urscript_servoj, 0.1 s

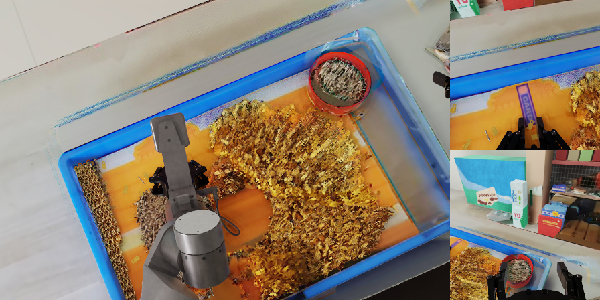R joints -21 23 58 -115 18 32 69, 364 -437 255, 88 38 -27, 39 -92 -2, 70. L joints -23 6 54 -96 -63 44 63, 470 -40 56, 69 -18 -70, -24 -97 0, 16. Camera 119 48 1091, 31 -16 -94, -45 -89 0
servoj([-0.3638, 0.4018, 1.0166, -1.9998, 0.3080, 0.5571, 1.2021]) # right
rq_move(0) # right
servoj([-0.3974, 0.1025, 0.9363, -1.6794, -1.0943, 0.7690, 1.1051]) # left
rq_move(197) # left

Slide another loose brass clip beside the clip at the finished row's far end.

servoj([-0.3971, 0.1057, 0.9373, -1.6792, -1.0935, 0.7670, 1.1027]) # left
rq_move(252) # left
